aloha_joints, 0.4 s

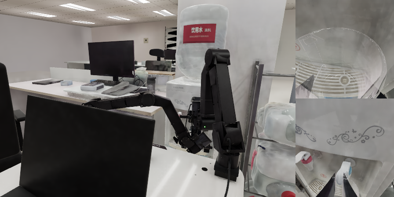R joints 36 117 19 87 20 3, 348 -117 49, 94 27 -22, 28 -96 -1, 10. L joints -64 171 110 15 -65 -42, 380 -116 -125, 92 16 -35, 16 -99 -1, 73. Camera -551 -320 374, 85 47 -25, 48 -88 0
[-1.114, 2.977, 1.924, 0.257, -1.138, -0.740, 0.84, 0.633, 2.046, 0.330, 1.522, 0.349, 0.057, 0.12]

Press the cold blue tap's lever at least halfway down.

[-1.114, 2.977, 1.924, 0.257, -1.138, -0.740, 0.70, 0.633, 2.044, 0.319, 1.460, 0.333, 0.057, 0.10]
